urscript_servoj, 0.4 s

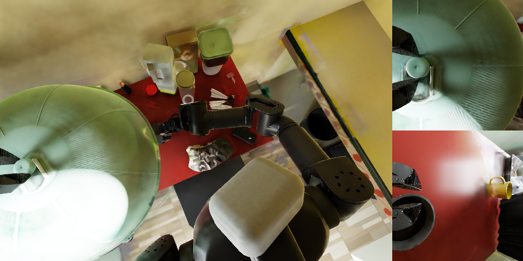R joints -60 -9 82 -83 -41 31 18, 414 260 68, 8 79 -60, 100 -5 7, 22. L joints -10 144 6 -91 52 25 -99, 354 420 547, 1 -3 -100, -95 -31 0, 37. Camera 207 68 958, 18 -8 -98, -40 -92 0
servoj([-1.0513, -0.1541, 1.4319, -1.4422, -0.7198, 0.5444, 0.3226]) # right
rq_move(195) # right
servoj([-0.1746, 2.5174, 0.1088, -1.5860, 0.9101, 0.4369, -1.7195]) # left
rq_move(152) # left

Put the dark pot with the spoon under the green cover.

servoj([-1.0650, -0.1818, 1.4105, -1.5289, -0.7583, 0.6112, 0.2905]) # right
rq_move(135) # right
rq_move(255) # left
